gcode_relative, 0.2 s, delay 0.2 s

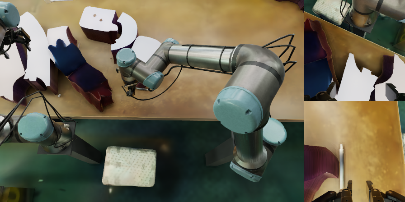R 240 102 63, 0 0 -100, -99 12 0, 28. L 308 579 280, -19 -9 -98, -43 90 0, 88. Camera -220 -11 1075, 37 2 -93, 2 -100 -1

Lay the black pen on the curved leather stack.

T1 G91 G1 X1.8 Y0.2 Z-17.3 A0.0 B0.0 C0.0 S27.7
